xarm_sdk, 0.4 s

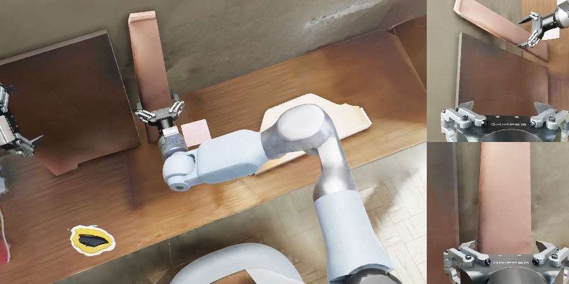R 683 14 248, 97 -2 -24, -4 -99 -10, 102. L 570 272 536, 56 -23 -80, -82 1 -57, 103. Camera 166 12 1183, 30 -11 -95, -35 -94 0
right.set_servo_cartesian([682.7, 14.3, 247.6, -156.9, -75.1, -24.9])
right.set_gripper_position(842)
left.set_servo_cartesian([569.8, 272.0, 535.6, -144.3, -10.4, -98.0])
left.set_gripper_position(845)

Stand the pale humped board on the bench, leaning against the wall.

right.set_servo_cartesian([643.7, 17.2, 258.0, -156.5, -75.0, -24.8])
right.set_gripper_position(850)
left.set_servo_cartesian([569.8, 272.2, 535.4, -144.3, -10.3, -98.0])
left.set_gripper_position(850)
